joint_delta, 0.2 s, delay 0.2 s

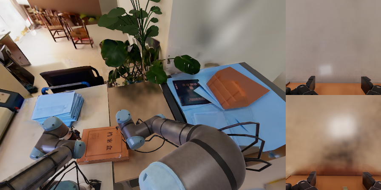R joints 118 -83 130 -137 -90 -66, 308 34 36, 0 0 -100, -100 -8 0, 88. L joints 84 -104 150 -136 -93 79, 280 370 33, 0 -5 -100, 100 8 0, 87. Camera -54 -67 898, 67 0 -74, -2 -100 -2

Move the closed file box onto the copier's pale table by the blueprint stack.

R543531461508501543500 L578526480498495578501
